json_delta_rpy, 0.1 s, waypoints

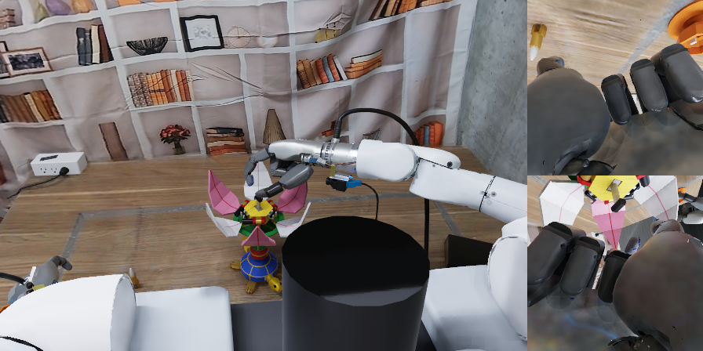R 481 21 275, -21 67 -71, -90 -42 -13, 22, tips -31 -156 226, -28 -184 226, -7 -148 128, 12 -151 122, 32 -151 116. L 432 399 93, 48 -29 -83, 60 80 7, 70, tips -51 130 234, -52 211 233, -12 147 136, 10 150 133, 29 151 125. Camera -204 71 813, 80 -8 -59, -10 -99 0

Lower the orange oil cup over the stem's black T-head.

{"right": {"position": {"x": 0.2, "y": 0.0, "z": 0.2}, "rotation": {"roll": 0.1, "pitch": 0.1, "yaw": 0.0}, "grip": 0.25, "thumb": {"thumb_x": 0.5, "thumb_y": -1.2, "thumb_z": -0.5}, "index": {"index_x": 0.2, "index_y": 0.6, "index_z": -0.2}}, "left": {"position": {"x": -10.3, "y": 40.6, "z": -0.4}, "rotation": {"roll": 2.9, "pitch": 3.6, "yaw": -4.4}, "grip": 0.75, "thumb": {"thumb_x": 0.4, "thumb_y": 0.9, "thumb_z": 0.0}, "index": {"index_x": 0.1, "index_y": -0.1, "index_z": 0.0}, "ring": {"ring_x": 0.0, "ring_y": -0.1, "ring_z": 0.1}}}
